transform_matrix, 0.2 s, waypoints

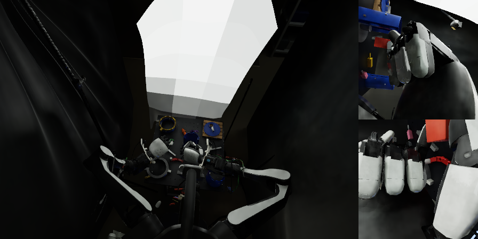R 433 -11 100, 51 6 -86, 6 -100 -3, 28, tips 39 98 68, 41 45 74, 22 74 4, 36 74 -10, 49 73 -28. L 417 137 96, 42 -51 -75, 54 -52 66, 64, tips 23 -115 86, 21 -25 88, 23 -73 23, 40 -70 12, 57 -68 2. Camera -108 38 1168, 56 4 -83, 11 -99 3
right matrix: 0.857 0.063 0.511 0.433 0.037 -0.997 0.061 -0.011 0.514 -0.034 -0.857 0.100; gripper: 0.028; thumb: 0.039 0.098 0.068; index: 0.041 0.045 0.074; middle: 0.022 0.074 0.004; ring: 0.036 0.074 -0.010; little: 0.049 0.073 -0.028
left matrix: 0.732 0.538 0.419 0.417 0.679 -0.524 -0.513 0.137 -0.056 0.660 -0.749 0.096; gripper: 0.064; thumb: 0.023 -0.115 0.086; index: 0.021 -0.025 0.088; middle: 0.023 -0.073 0.023; ring: 0.040 -0.070 0.012; little: 0.057 -0.068 0.002

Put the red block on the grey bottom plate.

right matrix: 0.855 0.067 0.514 0.441 0.043 -0.997 0.059 -0.006 0.516 -0.029 -0.856 0.074; gripper: 0.000
left matrix: 0.734 0.537 0.415 0.417 0.676 -0.526 -0.515 0.138 -0.059 0.659 -0.750 0.096; gripper: 0.070; thumb: 0.023 -0.114 0.086; index: 0.021 -0.026 0.088
